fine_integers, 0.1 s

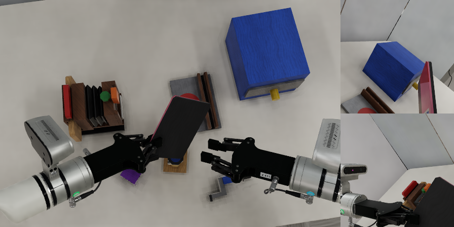R 280 -68 200, 42 86 -30, 67 -52 -53, 28. L 319 31 170, 33 -86 -39, -73 -49 48, 7. Camera 168 24 921, 26 -4 -97, -14 -99 0
28010,-6766,20031,-19263,-5159,-9682,2834,31877,3106,16999,19699,-6793,8873,690

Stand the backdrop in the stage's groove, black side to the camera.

28475,-6815,20433,-19687,-7296,-9713,2836,32076,3191,17177,20026,-8924,8935,0
